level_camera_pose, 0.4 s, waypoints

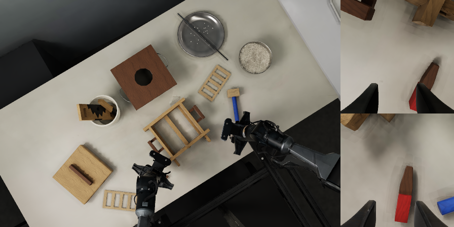R 255 1256 47, -21 98 4, 25 2 97, 33. L -52 1248 -106, 6 100 8, 88 -2 -47, 33. Camera 1331, 0 100 10, 100 0 0
R564814262479598504525502597033 L487812223506600508588498453033

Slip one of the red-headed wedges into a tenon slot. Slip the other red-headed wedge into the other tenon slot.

R570817262488599504538501593034 L487815215509599509572499431034
